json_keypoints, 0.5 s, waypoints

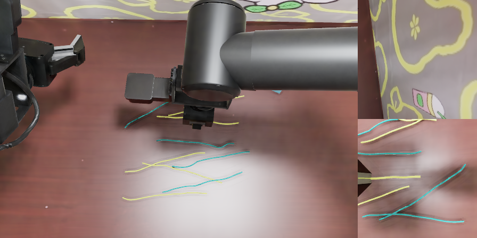R 364 -35 55, 1 0 -100, 100 -8 1, 1. L 462 223 218, 81 -12 -58, -15 -99 0, 107. Camera 135 3 842, 27 0 -96, 2 -100 1
{"right": {"points": [362.8, -35.4, 174.5, 353.3, -34.1, 54.5, 374.6, -35.7, 54.7]}, "left": {"points": [365.4, 237.6, 287.8, 452.8, 160.6, 218.3, 471.6, 285.8, 218.4]}}

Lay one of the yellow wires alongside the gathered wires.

{"right": {"points": [332.4, -35.0, 146.9, 323.0, -34.5, 26.9, 343.0, -35.6, 27.0]}}
